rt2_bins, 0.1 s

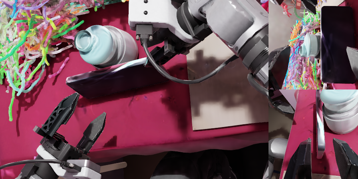R 256 49 91, -26 84 -48, 93 9 -36, 29. L 175 159 110, 78 -56 -27, -35 -4 -94, 79. Camera 128 -212 721, 10 42 -90, -7 -90 -43

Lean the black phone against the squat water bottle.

0 128 128 128 128 128 128 160 128 128 128 128 128 128 0
